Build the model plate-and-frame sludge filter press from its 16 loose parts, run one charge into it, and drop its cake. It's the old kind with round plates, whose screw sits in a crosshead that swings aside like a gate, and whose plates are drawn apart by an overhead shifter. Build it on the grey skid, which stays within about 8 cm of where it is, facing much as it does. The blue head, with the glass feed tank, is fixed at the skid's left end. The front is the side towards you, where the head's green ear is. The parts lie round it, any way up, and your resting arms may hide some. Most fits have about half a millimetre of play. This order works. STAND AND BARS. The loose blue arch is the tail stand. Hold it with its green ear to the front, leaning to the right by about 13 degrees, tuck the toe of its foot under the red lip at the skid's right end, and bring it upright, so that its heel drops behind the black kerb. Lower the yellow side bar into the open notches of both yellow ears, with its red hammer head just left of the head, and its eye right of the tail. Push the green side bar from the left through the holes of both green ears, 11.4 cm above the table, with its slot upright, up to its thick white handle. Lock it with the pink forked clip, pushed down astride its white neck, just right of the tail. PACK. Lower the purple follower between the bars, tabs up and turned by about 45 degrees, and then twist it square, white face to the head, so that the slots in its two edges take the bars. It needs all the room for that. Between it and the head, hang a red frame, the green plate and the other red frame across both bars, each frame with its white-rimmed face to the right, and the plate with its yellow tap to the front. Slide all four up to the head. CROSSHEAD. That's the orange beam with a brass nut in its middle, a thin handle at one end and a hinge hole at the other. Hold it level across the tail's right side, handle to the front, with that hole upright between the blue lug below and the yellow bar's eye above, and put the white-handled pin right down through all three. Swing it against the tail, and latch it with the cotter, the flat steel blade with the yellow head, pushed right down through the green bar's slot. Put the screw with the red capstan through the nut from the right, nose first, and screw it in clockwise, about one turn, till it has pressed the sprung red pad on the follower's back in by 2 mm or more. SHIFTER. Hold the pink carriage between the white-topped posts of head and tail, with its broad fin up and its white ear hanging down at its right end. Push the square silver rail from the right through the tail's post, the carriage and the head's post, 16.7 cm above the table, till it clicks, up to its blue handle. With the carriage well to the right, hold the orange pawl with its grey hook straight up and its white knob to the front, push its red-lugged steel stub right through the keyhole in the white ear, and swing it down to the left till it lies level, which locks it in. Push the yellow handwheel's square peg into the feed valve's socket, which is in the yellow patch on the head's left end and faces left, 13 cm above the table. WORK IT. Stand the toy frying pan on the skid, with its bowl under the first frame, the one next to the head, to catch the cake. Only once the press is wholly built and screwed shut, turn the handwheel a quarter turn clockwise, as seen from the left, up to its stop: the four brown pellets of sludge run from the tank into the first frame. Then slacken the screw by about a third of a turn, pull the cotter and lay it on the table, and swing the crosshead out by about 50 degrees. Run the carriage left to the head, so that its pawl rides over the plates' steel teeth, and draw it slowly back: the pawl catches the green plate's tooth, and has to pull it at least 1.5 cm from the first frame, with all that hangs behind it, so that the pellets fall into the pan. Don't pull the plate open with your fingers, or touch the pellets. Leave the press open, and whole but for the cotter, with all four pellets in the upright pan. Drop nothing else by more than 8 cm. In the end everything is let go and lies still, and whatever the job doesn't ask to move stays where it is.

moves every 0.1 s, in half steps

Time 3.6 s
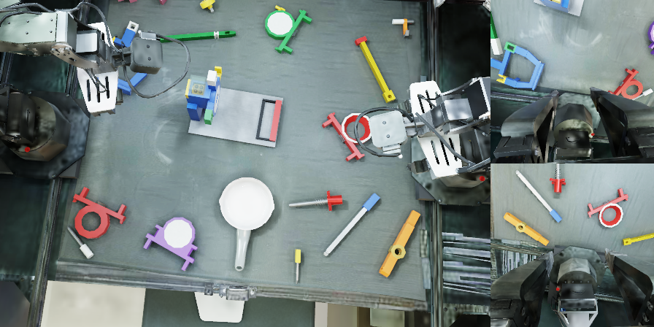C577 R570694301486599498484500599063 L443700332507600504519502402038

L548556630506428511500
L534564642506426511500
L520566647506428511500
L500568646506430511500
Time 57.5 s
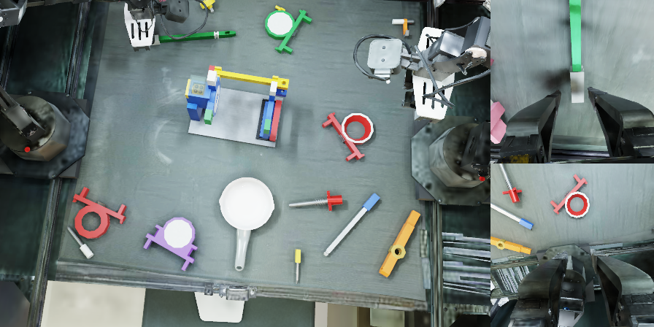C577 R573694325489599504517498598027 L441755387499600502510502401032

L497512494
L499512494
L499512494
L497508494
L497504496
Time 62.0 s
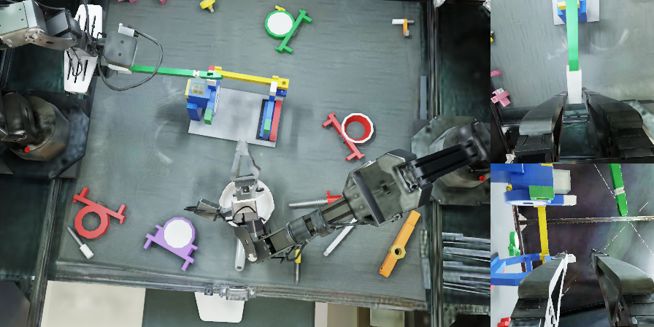C577 R499720313483474595494404473027 L437708344525596509484514402016

R501474494500498510500 L424616482488498536490
R501474492500498510500 L426604482487498533490
R501476494499498508500 L440584482488498528490
R501478494499498506500 L448572482490496526490
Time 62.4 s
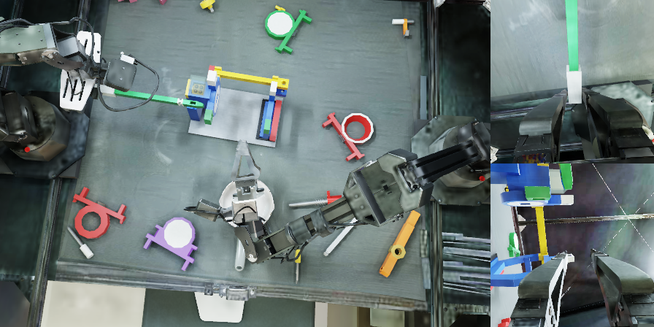C577 R499719312483474595496404473027 L425725340506600502482504402016

R499482496 L477550486493496517490
R500492498 L500532488496498511490
R500496500 L509516492
L506508497
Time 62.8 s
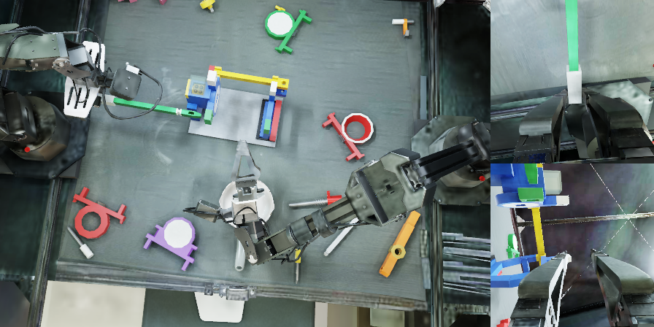C577 R499717312483474595498404473027 L424730338500600500483500402016

L502504500
hold
hold
hold
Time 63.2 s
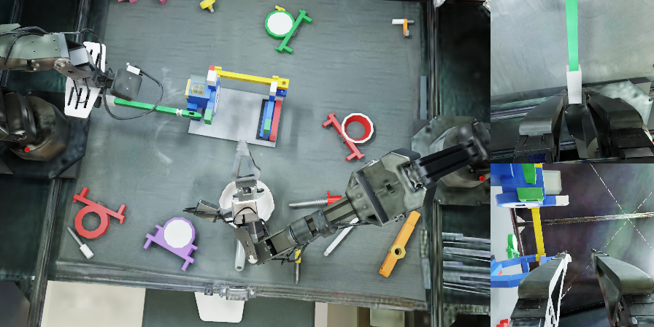C577 R499717312483474595498404473027 L424730338500600500483500402016

hold
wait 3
L502498500
L502496498504498499490
L502498498
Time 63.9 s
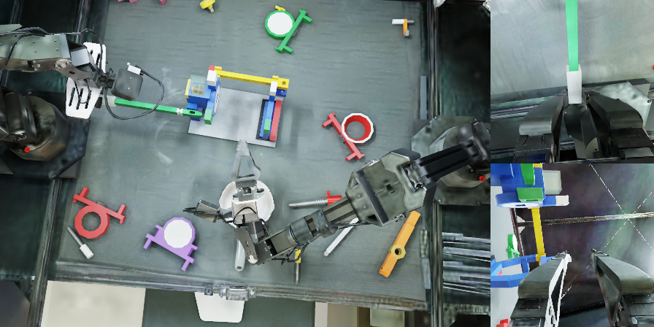C577 R499717312483474595498404473027 L424730337499600500484500401016

L504498497
L506498499
L506498501
L508498501
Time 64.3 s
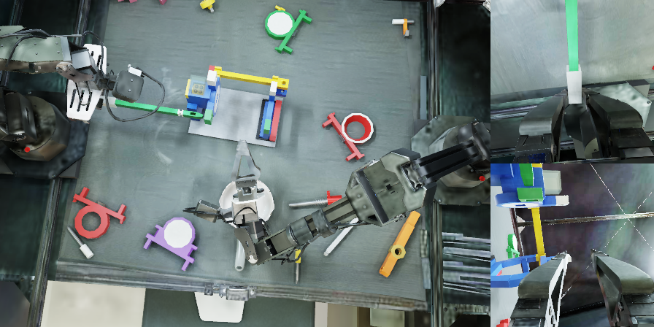C577 R499717312483474595498404473027 L424731337499600501484500401016

L508496501
L510494500
L512494500
L512494500
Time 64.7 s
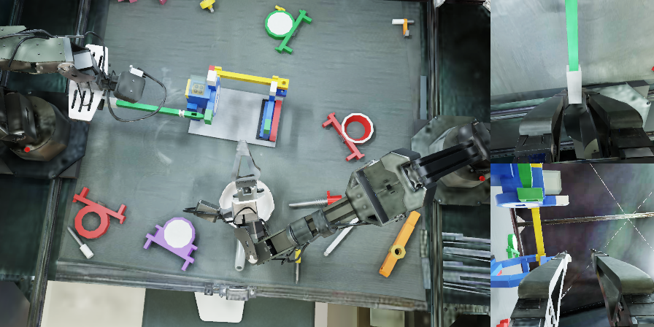C577 R499717312483474595498404473027 L425731337499600501484500401016

L514494500
L514494502
L514494500
L514494500
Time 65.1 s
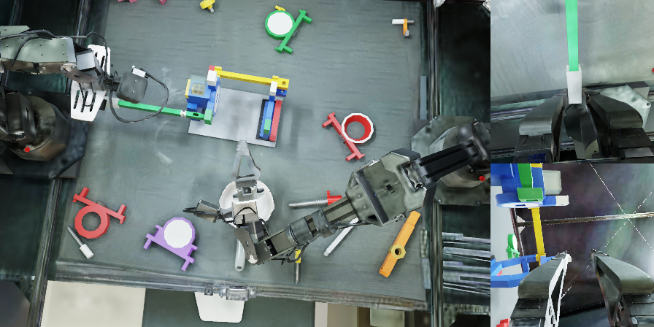C577 R499717312483474595498404473027 L426731337498600501484501401016

L500500500500500500490
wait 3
L498496500
L498492500502502498490
L500492502
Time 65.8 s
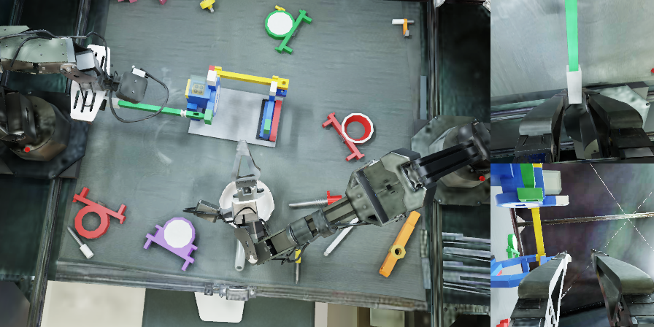C577 R499717312483474595498404473027 L426730337499600501484501401016

L502494502
L504496499
L504498499
L506496501
L507496503
L509498503
L510498500
L514498500
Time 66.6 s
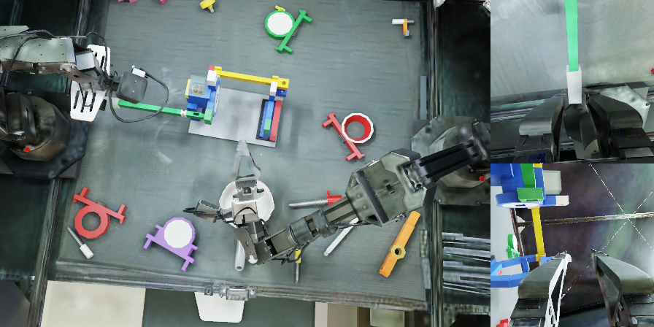C577 R499717312483474595498404473027 L426730336499600501484501401016

L514496500
L516496499
L514496500
L518496501
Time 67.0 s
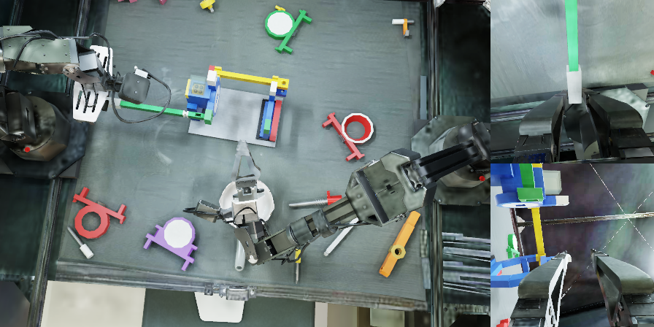C577 R499717312483474595498404473027 L427731336499600501484501401016

L522496500
L522498500
L524496500
L524496498
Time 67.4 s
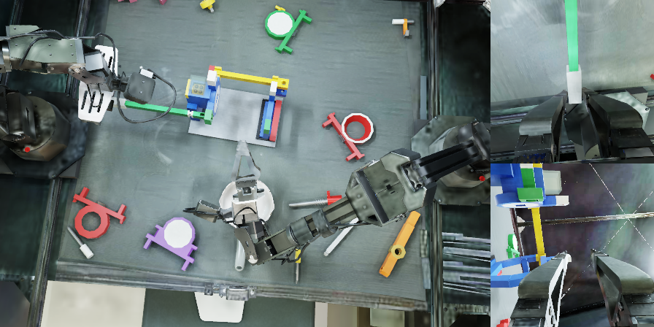C577 R499717312483474595498404473027 L430731336499600501484501401016

L520498499
L520496497
L522496498
L522496498
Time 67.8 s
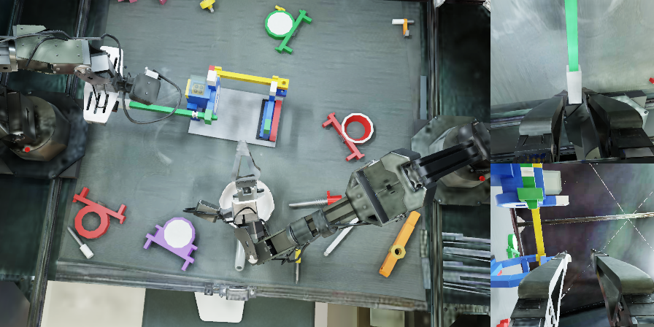C577 R499717312483474595498404473027 L432731336499600501484501401016

L522496498
L524496498
L522496498
L522496498
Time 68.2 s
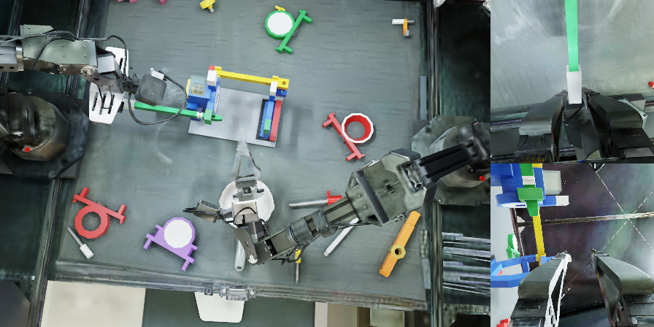C577 R499717312483474595498404473027 L435731336498600501484501401016

L524496498
L522496496
L522496498
L522494498
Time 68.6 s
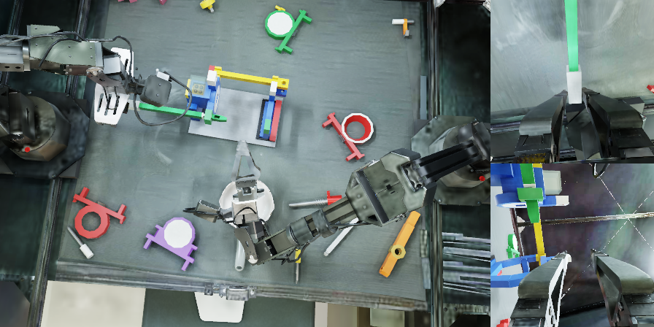C577 R499717312483474595498404473027 L437731335498600501484501401016

L522494498
L524494498
L526494498
L522494496
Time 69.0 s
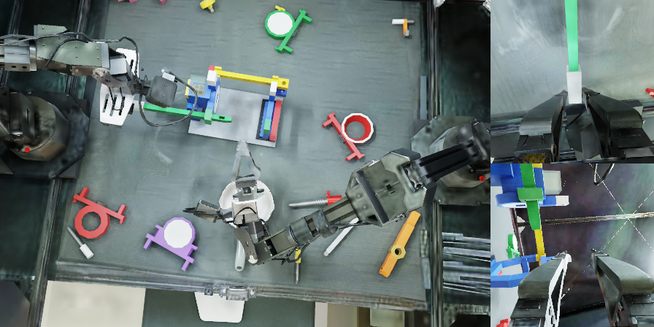C577 R499717312483474595498404473027 L440731335498600501484501401016

L522496496
L524494496
L522496496
L522496498
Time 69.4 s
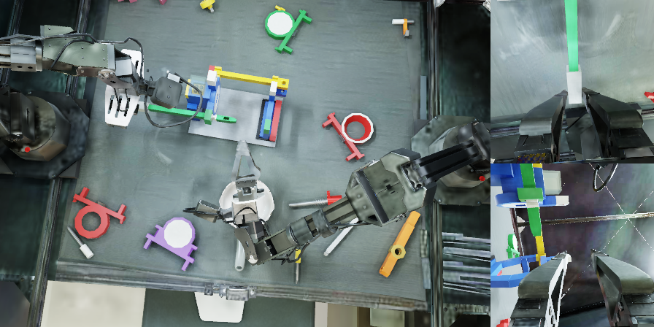C577 R499717312483474595498404473027 L442731334498600501484501401016

L524496498
L522496496
L522494496
L524494498
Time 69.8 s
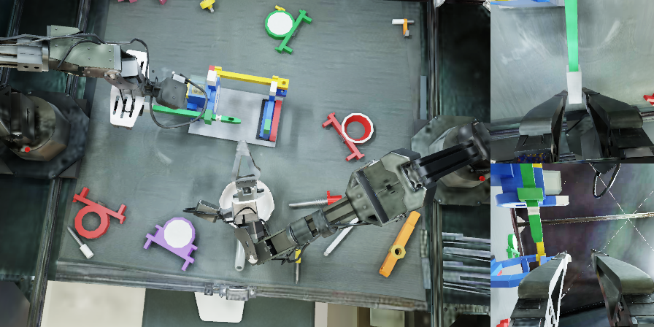C577 R499717312483474595498404473027 L444731334498600501484501401016

L522496496
L524494496
L524494498
L522494498
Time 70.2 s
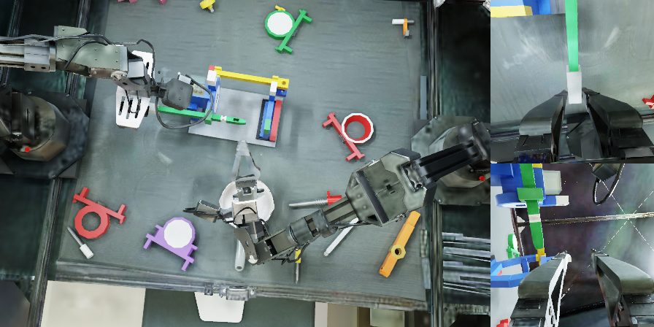C577 R499717312483474595498404473027 L447731333498600501484500401016

L522496498
L524496498
L522494498
L522494498
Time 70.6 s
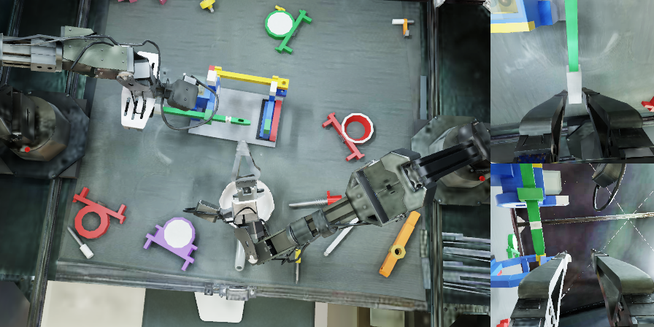C577 R499717312483474595498404473027 L450731333498600501484500401016

L524494498
L522494498
L520494499
L520494499
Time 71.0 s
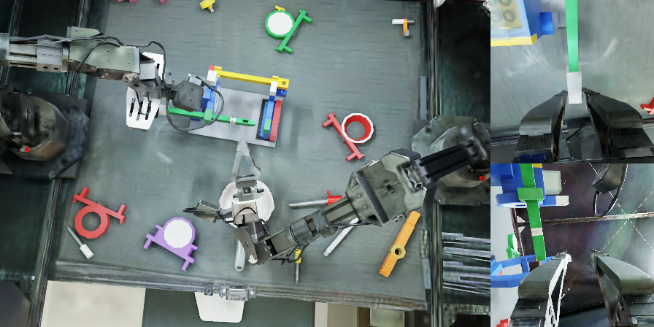C577 R499717312483474595498404473027 L452731333498600501484500401016

L520494499
L520494497
L516494499
L512494500
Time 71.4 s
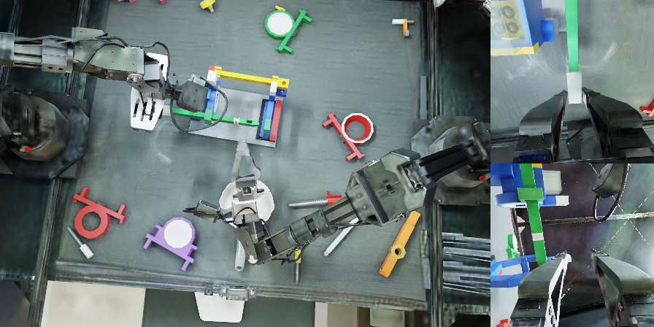C577 R499717312483474595498404473027 L454731332498600501484500401016

L508494499
L508494501
L508494501
L506494499
L504496499
L504496499
L506496499
L504496499
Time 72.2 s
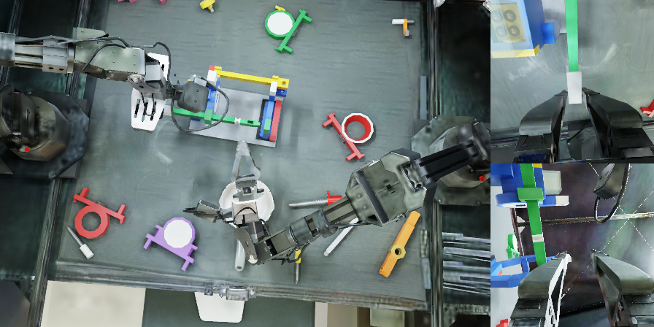C577 R499717312483474595498404473027 L454730332498600501484501401016

L504496499
L502496502
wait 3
L500500500496502499490
L502502500494502501490
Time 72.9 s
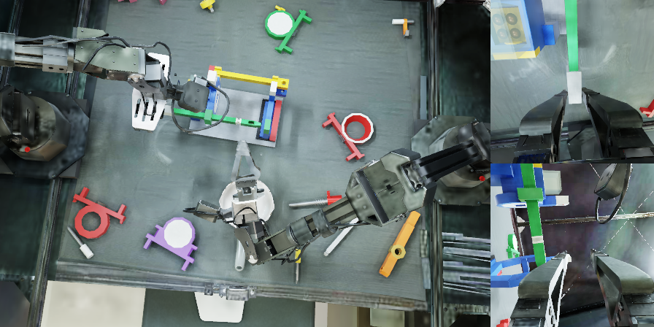C577 R499717312483474595498404473027 L455730332499600501483500401016

L504502499
L506502499
L506502499
L506504499
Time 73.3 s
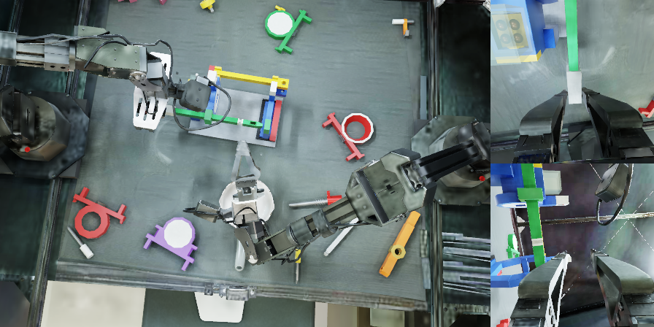C577 R499717312483474595498404473027 L456730332500600500483499401016

L504504499
L504504499
L504504497
L504504499
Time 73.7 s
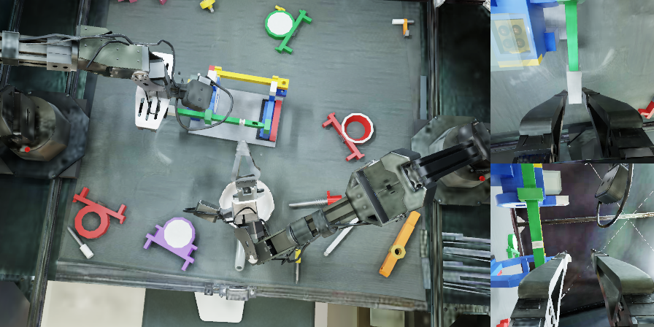C577 R499717312483474595498404473027 L457730332500600499483499401016

L504504499
L506506499
L506506499
L506504499
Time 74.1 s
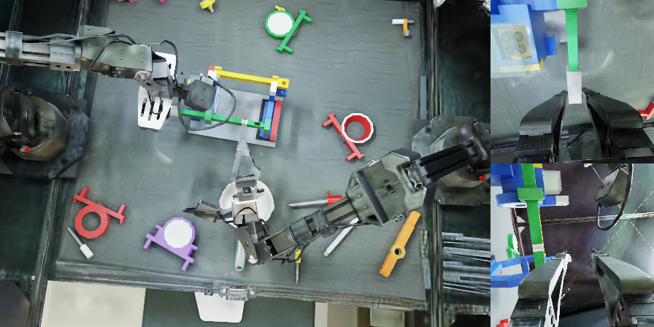C577 R499717312483474595498404473027 L458730332500600499483499401016

L506504499
L504506497
L506504497
L506504499
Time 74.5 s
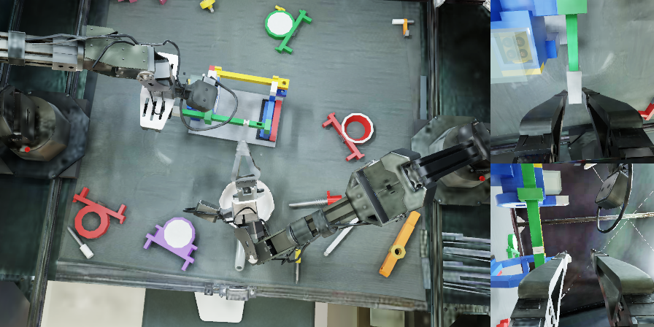C577 R499717312483474595498404473027 L459730332499600499483499401016

L510504496
L500500500500500500490
L500500500
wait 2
L498504500
L498508498
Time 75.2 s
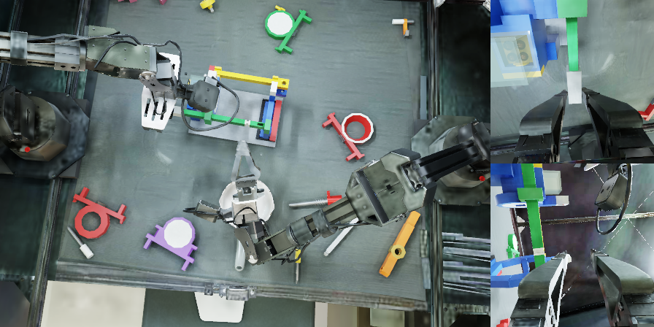C577 R499717312483474595498404473027 L459730332499600499483499402016

L498508498498498502490
L496508499
L496506501
L498506500
L498506498
L499506496
L503504495
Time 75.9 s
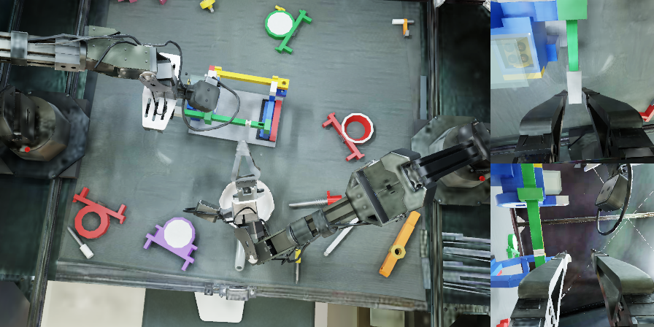C577 R499717312483474595498404473027 L460730331500600499483499401016

L508504497
L510502498
L510502498
L506504499
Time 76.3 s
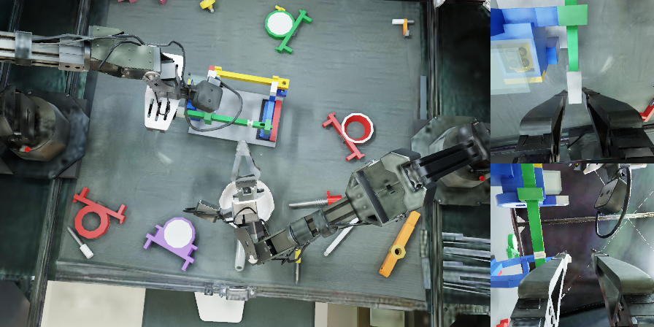C577 R499717312483474595498404473027 L461730331499600498483498401016

L506502499
L502502500
hold
hold
hold
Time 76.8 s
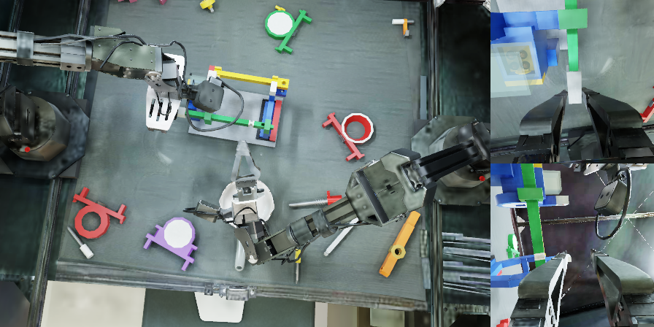C577 R499717312483474595498404473027 L461730331499600498483498401016

hold
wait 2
L500502500500500502519
L498502500500500502519
L498502500500502502516
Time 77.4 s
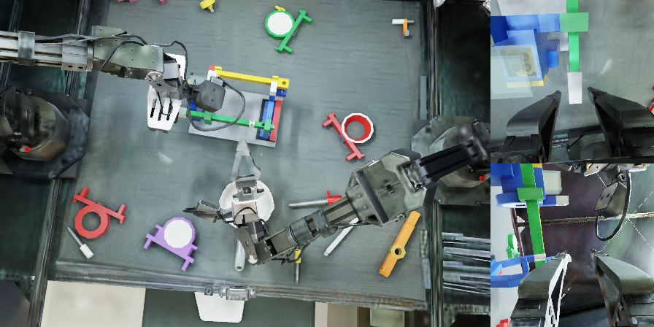C577 R499717312483474595498404473027 L462730331499600498484498401033

L496504499
L496504501
hold
hold
L496502501
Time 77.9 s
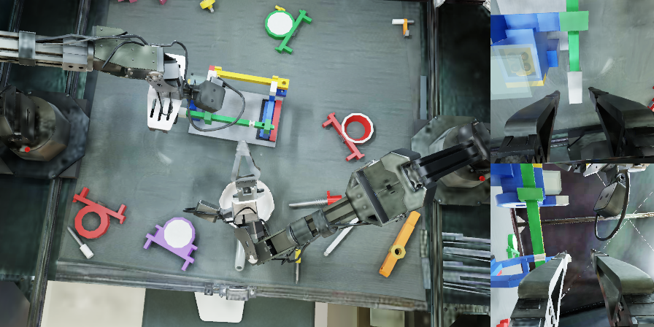C577 R499717312483474595498404473027 L462730331498600498484498401034

hold
hold
hold
L490500502498500486500
L482500503495500472500
